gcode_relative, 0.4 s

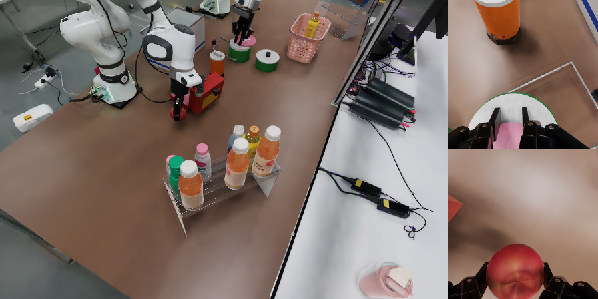R 375 -566 101, -4 -23 -97, 45 -87 18, 65. L 350 74 108, -10 -41 -91, -97 23 0, 30. Camera 867 -1152 877, -24 54 -81, 88 47 5

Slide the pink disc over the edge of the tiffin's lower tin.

T1 G91 G1 X39.7 Y-17.2 Z-17.3 A-0.2 B0.1 C-6.5 S26.4
T2 G91 G1 X0.2 Y-2.1 Z19.6 A0.0 B0.0 C0.0 S29.6
